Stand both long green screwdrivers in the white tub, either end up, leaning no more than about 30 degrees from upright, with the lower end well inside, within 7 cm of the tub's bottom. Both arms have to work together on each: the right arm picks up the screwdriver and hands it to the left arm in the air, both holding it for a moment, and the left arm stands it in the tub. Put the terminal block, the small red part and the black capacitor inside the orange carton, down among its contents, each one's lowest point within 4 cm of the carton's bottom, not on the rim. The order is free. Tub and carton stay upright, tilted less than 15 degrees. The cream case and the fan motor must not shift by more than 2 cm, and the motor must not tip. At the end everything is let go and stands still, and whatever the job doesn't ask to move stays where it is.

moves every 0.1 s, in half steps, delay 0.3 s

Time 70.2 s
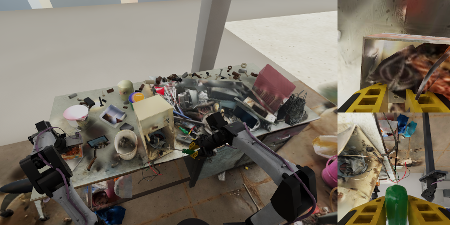C548 R528668341432574496520513403022 L361706368494593537541536416016

R502504502
R502504500
R502504500
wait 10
L500500498500500500514
L500500500500500500509
L500500500500500500506
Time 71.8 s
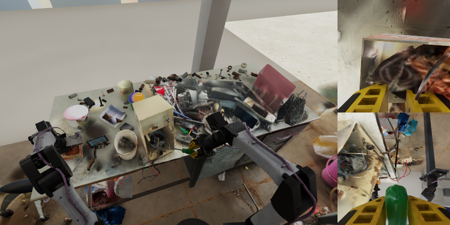C548 R528668341432573496520514403022 L362706368494593537542536416016

hold
hold
hold
hold
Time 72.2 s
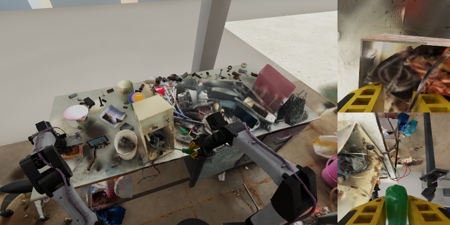C548 R528668341432573496520514403022 L362706367495593537542535416025

L500474500
L500452500
L517416495503500496500
L530382493505502495500
L556386483508502487500
L575390478511504484500
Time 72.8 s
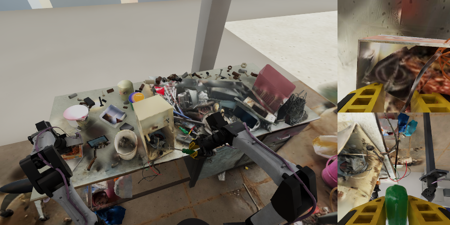C548 R528668341432574496520513403022 L362704367496594535542533416025

L581406479513504482500
L593428477512506480500
L599444478510506475500
L599446476510506475500
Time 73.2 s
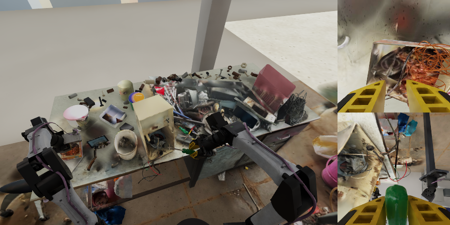C548 R528668341432574496520513403022 L368694363501594535544531416025

L601442480514506476500
L600438482514506476500
L604440485516506476500
L576448493513504482500
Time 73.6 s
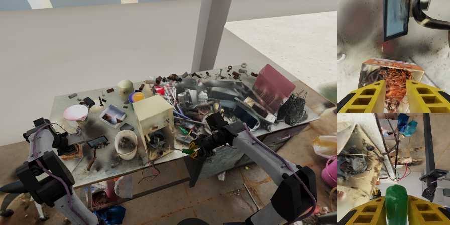C548 R528668341432574496520513403022 L381690359513592536545527415025

L577454491514504480500
L581454491514504478500
L598456486514506476500
L578454495513504482500
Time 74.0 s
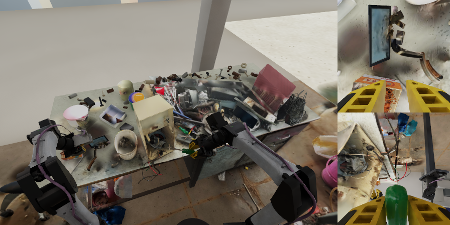C548 R528668341432574496520513403022 L394685356523589538546525415025

L580452497515504482500
L582456497516504478500
L599460490514506474500
L578458497514504480500
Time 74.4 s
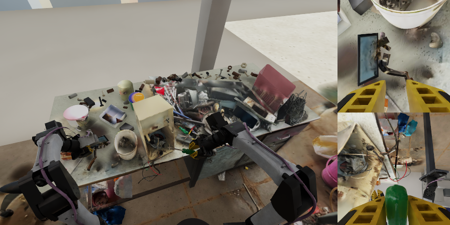C548 R528668341432574496520513403022 L405683353533586539546522414025

L577456501515504480500
L581458501516502478500
L596462496516504474500
L575460500515504480500
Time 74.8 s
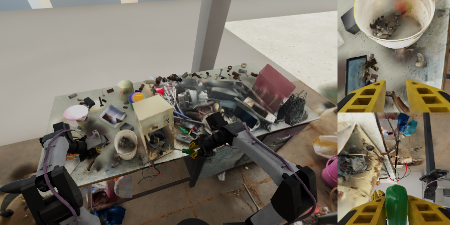C548 R528668341432574496520513403022 L417681351542582540547518413025

L572456504517502481500
L576456505518502477500
L596460498517504472500
L573458500516504478500
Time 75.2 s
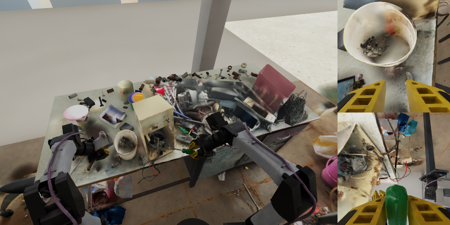C548 R528668341432574496520513403022 L429680350551576541547515413025

L571454502518504479506
L575452502518502475506
L592454495517504470500
L599446492517506468500
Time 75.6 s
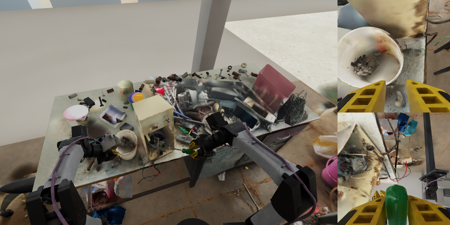C548 R528668341432574496520513403022 L441678349559570541547512413026

L596440494520506467500
L592438495520504467500
L591432491520504463500
L587424488521506461500
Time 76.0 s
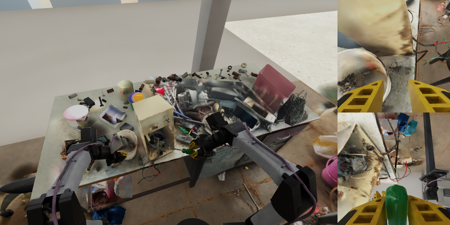C548 R528668341432574496520513403022 L455676346568561541546508411030

L568428491520504467500
L569418487522506463500
L572412482523506461500
L578404470523508457500
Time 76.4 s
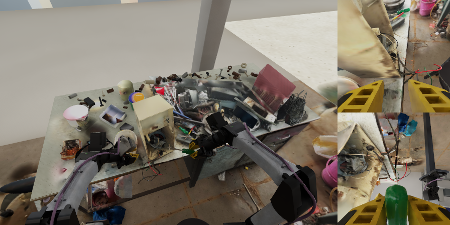C548 R528668341432574496520513403022 L467673343576550541545504411030

L576392468524510455500
L568386469524508453500
L562384468524508455500
L559384463524508455500
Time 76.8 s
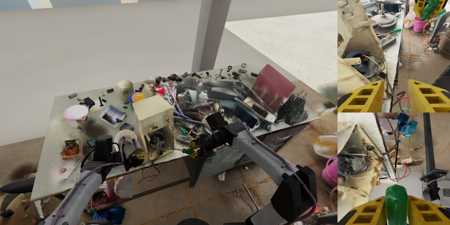C548 R528668341432574496520513403022 L478666339584535541544500410030

L559380463526506456500
L561390476525504460500
L559404490524500467500
L540422501520496475500
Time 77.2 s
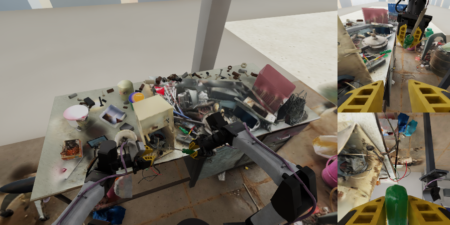C548 R528668341432574496520513403022 L488656333591516537539495408030

L533440512517492483500
L528448517516492487500
L528450517516492489500
L518446515518494489500
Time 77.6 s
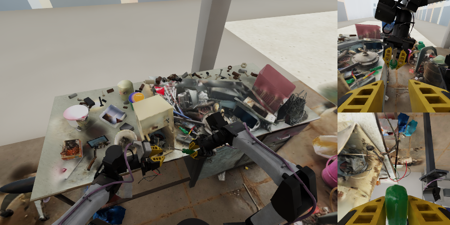C548 R528668341432574496520513403022 L498648329594504533533493406030

L516440513522494490500
L514438511522494490500
L519440509522496490500
L516442511520496489500
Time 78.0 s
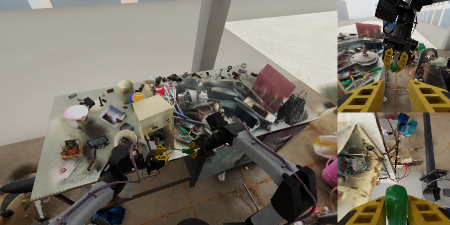C548 R528668341432574496520513403022 L502649331594503534535491407030

L516444511520496491500
L516444511520496491500
L511442508520496491500
L507444505520496491500
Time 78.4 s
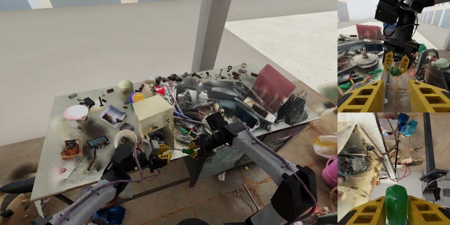C548 R528668341432574496520513403022 L505649332594503535535491407030

L501446504520496491500
L502446502520496491500
L502446502520498491500
L502446502520498491500
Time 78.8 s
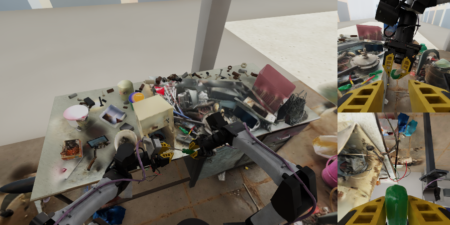C548 R528668341432574496520513403022 L506648333594503535535491407030

L500452500518498491500
L500466498513498494500
L498480498509498495500
L498488498
